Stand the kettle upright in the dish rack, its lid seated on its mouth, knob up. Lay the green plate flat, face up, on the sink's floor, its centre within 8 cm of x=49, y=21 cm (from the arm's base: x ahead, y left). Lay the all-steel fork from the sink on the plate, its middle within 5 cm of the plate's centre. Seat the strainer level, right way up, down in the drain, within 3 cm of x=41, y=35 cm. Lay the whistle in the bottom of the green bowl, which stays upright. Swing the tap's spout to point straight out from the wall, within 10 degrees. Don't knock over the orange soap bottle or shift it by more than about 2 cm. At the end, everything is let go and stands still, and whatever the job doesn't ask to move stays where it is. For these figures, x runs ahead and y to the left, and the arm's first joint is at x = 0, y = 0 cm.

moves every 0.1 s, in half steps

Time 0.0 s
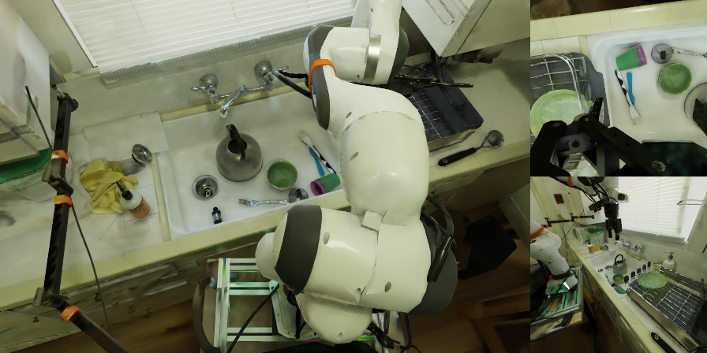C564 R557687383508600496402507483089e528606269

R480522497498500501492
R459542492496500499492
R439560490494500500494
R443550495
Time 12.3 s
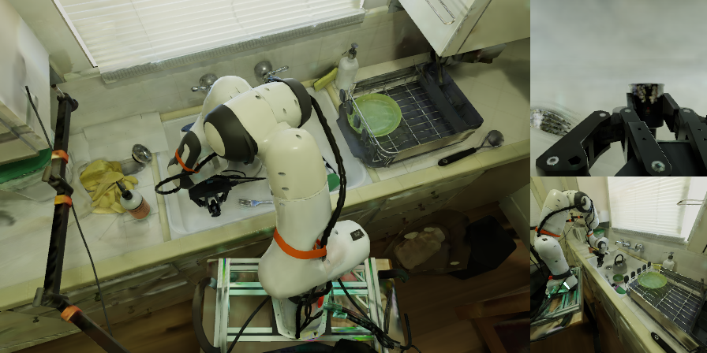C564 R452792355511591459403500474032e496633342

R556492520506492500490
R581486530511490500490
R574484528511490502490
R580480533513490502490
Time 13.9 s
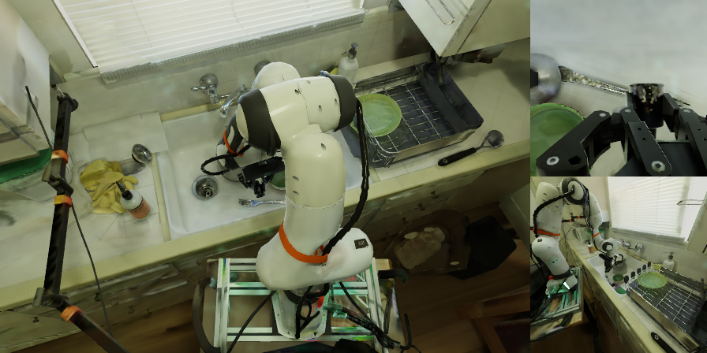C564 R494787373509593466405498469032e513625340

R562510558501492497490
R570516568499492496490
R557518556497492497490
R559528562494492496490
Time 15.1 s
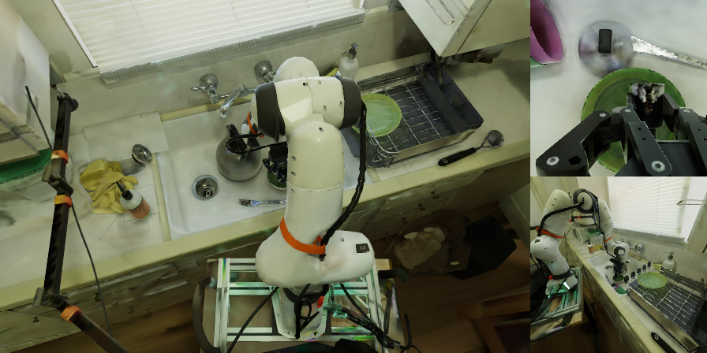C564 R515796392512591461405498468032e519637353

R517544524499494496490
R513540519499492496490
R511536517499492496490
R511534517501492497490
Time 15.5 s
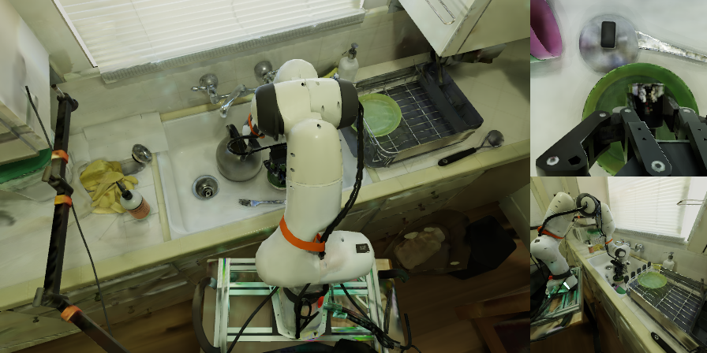C564 R516801392512591459405498468032e518641355

R511532517501494497490
R511532517501494497490
R511534517501494497490
R511528517503494497490
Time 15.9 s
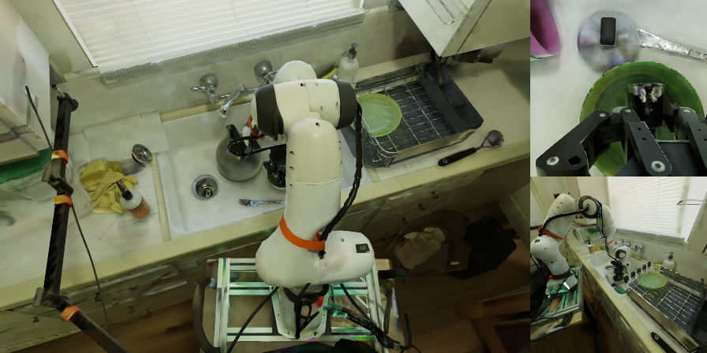C564 R516803392512590459405498468032e518643357

R511524517503494497490
R511518517504494499490
R509516520504494499490
R509514520504494499490
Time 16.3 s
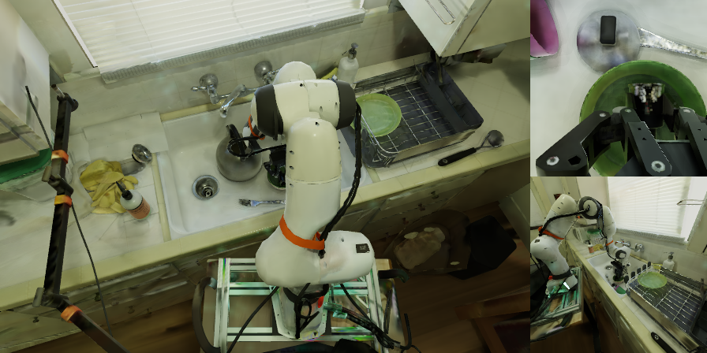C564 R516804392512590458405498468032e518644357

R509514518504494499490
R510514516504494499490
R506512511
R504508505
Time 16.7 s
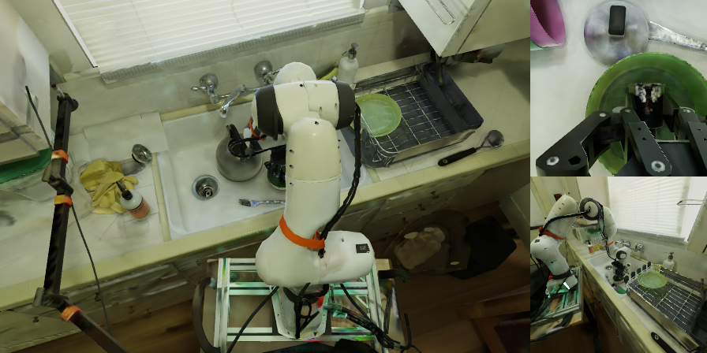C564 R517806394514591460406499466032e518645358

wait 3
R499496498
R499496498
R499496498
R499496498
R499496498
R499496498
R499496498
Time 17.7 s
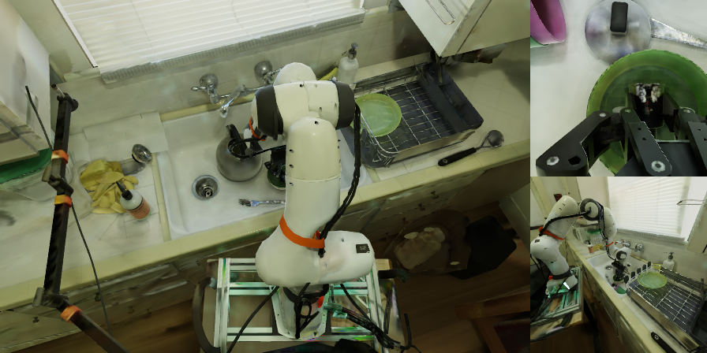C564 R517806395514591460406499465032e518646358

R499496498500500500516
R499496498500500500516
R499496498500500500516
R499496498500500500511
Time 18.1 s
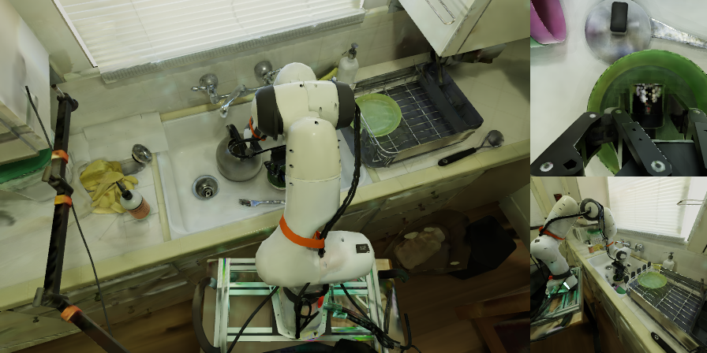C564 R517806395514591460406499465047e518646358

R499496498
R499496498
R499498496
R499498496
R499498496
R499498496
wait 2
R495466510
R491434522
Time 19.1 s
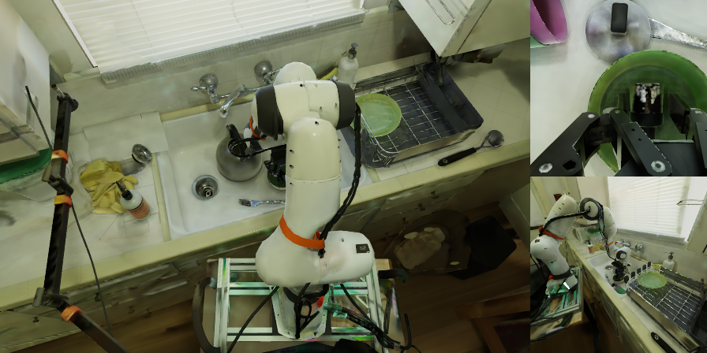C564 R517805395514591461406499465048e519645358

R486392520501500502500
R481360513502502506500
R463348503511504517500
R445346495519508529500
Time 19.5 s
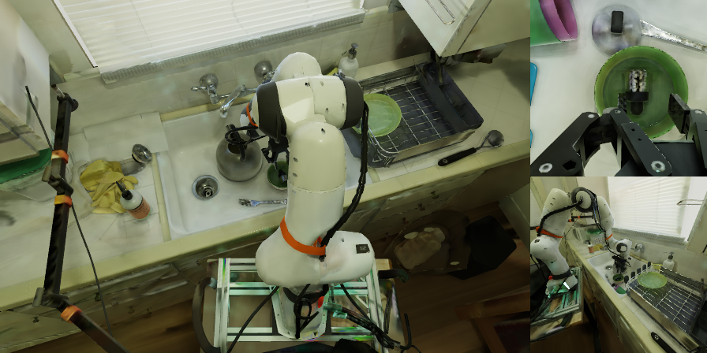C564 R515790400513592464406500465048e519635351

R431356487524510538500
R429368487529512545500
R431386487532510546500
R435402490534510545500
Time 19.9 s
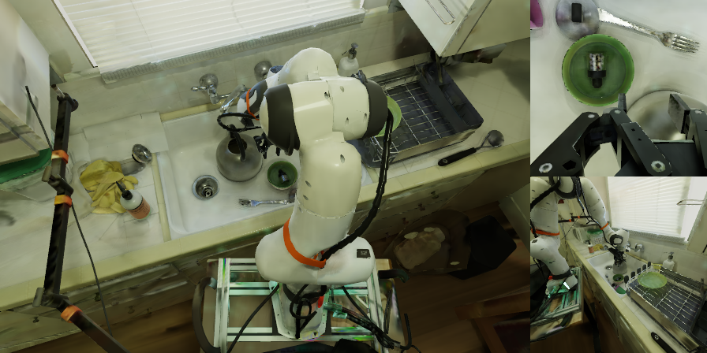C564 R502768400490597478406483469048e523619334

R434414501535510545500
R432422512537510542500
R433432533535508538500
R439442548533506533500
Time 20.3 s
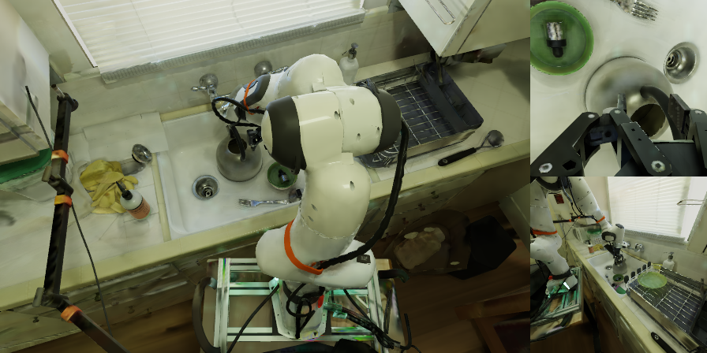C564 R491756402469595495410469469048e524612323

R444452557531504527500
R453462558525504523500
R460470555522504520500
R465476551517504517500
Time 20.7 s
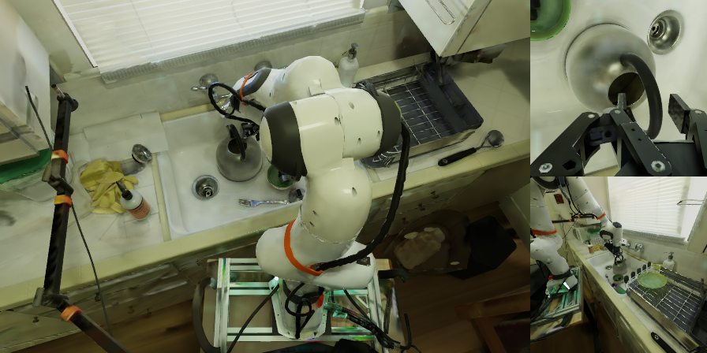C564 R484751407460591506413464466048e523611320

R470478551516504515500
R473480548514502514500
R476484545511502513500
R480486544510502511500
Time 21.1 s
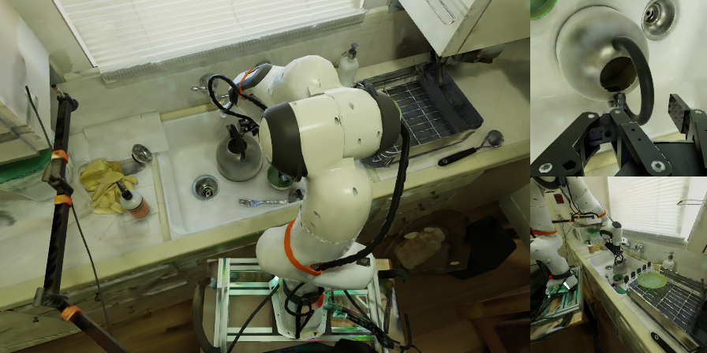C564 R481749410456589511415462464048e523611320

R480488544508504510500
R479490542508504510500
R477492542509504512500
R482494538508504510500
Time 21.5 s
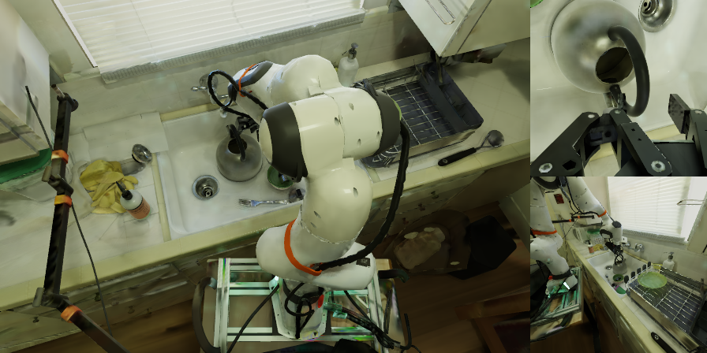C564 R480747412454588513415461463048e523611320

R485498535507504508500
R488500532505502507500
R490502531505502507500
R490502531505502507500
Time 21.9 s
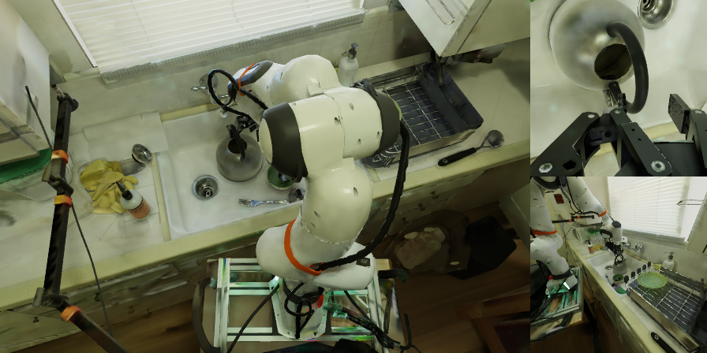C564 R479747413453587514416461463048e523611320

R489502529503504508500
R492504526502502506500
R494506519
R496504512
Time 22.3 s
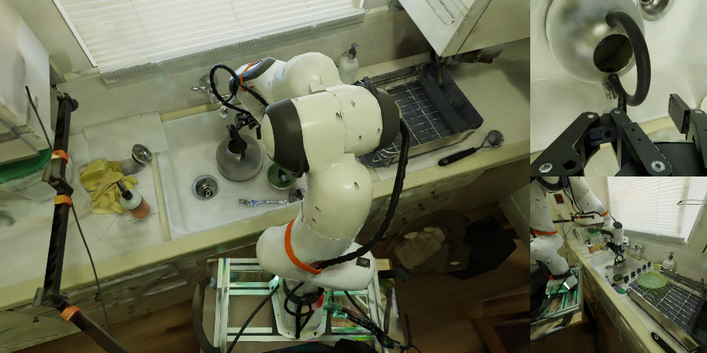C564 R479747416451586515416459463048e524612322

R498502505
hold
R501496496
R501496496
R502496495
R502496495
R502496495
R502496495
R502496495
R502496495
R486522497507504502500
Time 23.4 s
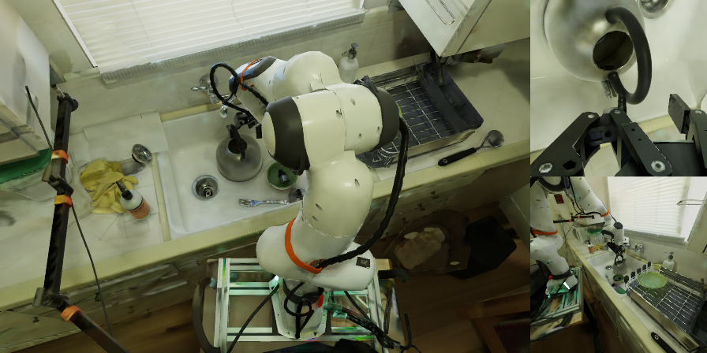C564 R478747417451585516417459463048e524613324

R468548499512508504500
R467554497510506503500
R466564500507504502500
R469566509
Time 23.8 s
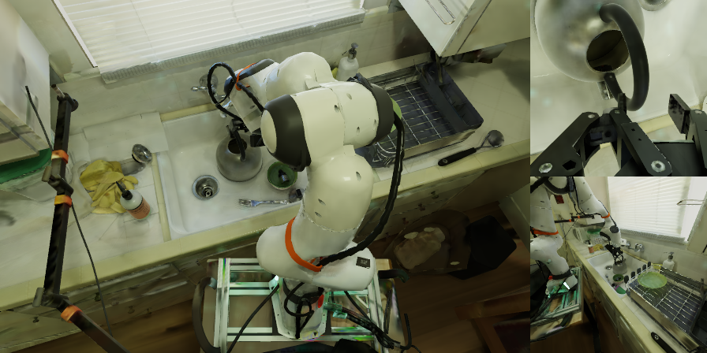C564 R474752416450584523416460464048e523615327

R468562518
R467558525
R474542527
R480530522
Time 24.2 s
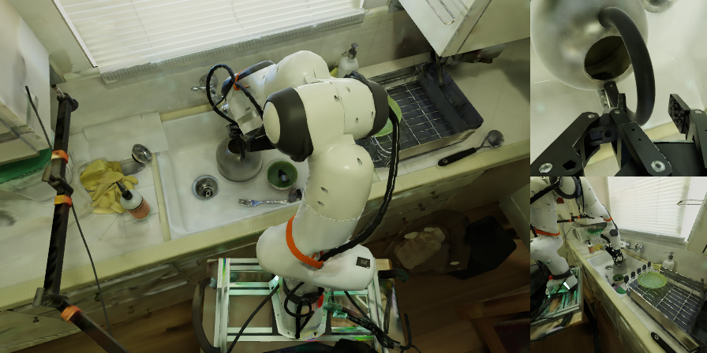C564 R471759416450584523416460464048e524618333

R486520520501500504460
R487514517503500501460
R488512515503500501460
R490510512501500502463
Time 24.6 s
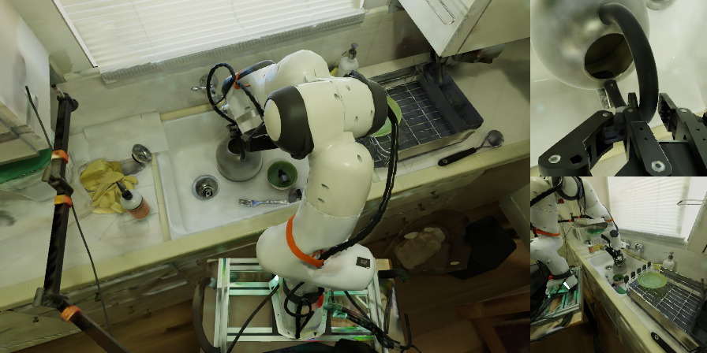C564 R470759417450583524416460464023e524619335

R491510510501500502472
R495510508500500500481
R495510504500500500481
R496510501498500501481
